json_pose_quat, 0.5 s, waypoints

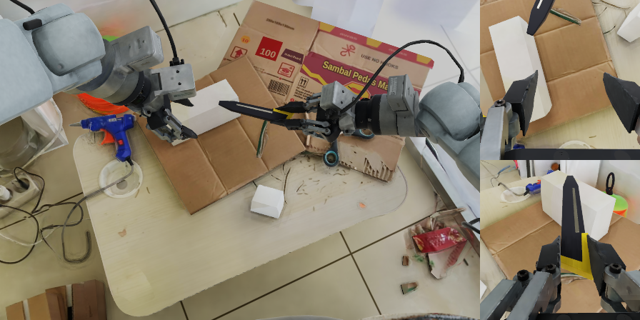R 518 -72 108, 28 88 -39, 95 -31 -1, 22. L 506 81 163, 2 -45 -89, -100 -4 0, 58. Camera 131 47 982, 34 -4 -94, -13 -99 0
{"right": {"position": [0.518, -0.072, 0.108], "rotation": [0.330, -0.676, -0.487, -0.444], "gripper": 0.022}, "left": {"position": [0.506, 0.081, 0.163], "rotation": [0.160, 0.703, -0.672, 0.165], "gripper": 0.058}}

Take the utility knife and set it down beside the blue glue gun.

{"right": {"position": [0.508, -0.021, 0.133], "rotation": [0.357, -0.607, -0.612, -0.360], "gripper": 0.000}, "left": {"rotation": [0.160, 0.704, -0.672, 0.165], "gripper": 0.059}}
